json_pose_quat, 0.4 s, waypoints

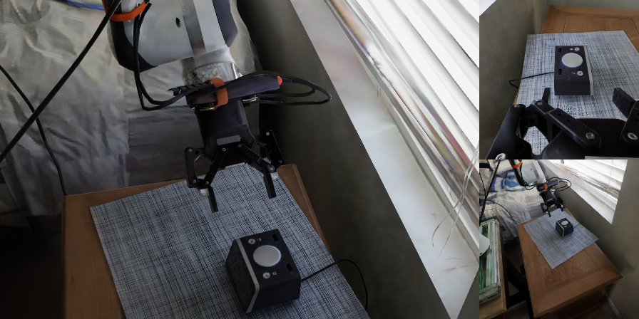R 463 111 92, 5 -81 -59, -100 -6 0, 87. Camera 299 -505 788, 18 71 -69, 97 -25 0
{"arm": {"position": [0.463, 0.111, 0.092], "rotation": [0.313, 0.650, -0.609, 0.330], "gripper": 0.087}}

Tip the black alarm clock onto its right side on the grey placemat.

{"arm": {"position": [0.469, 0.111, 0.094], "rotation": [0.318, 0.648, -0.604, 0.337]}}
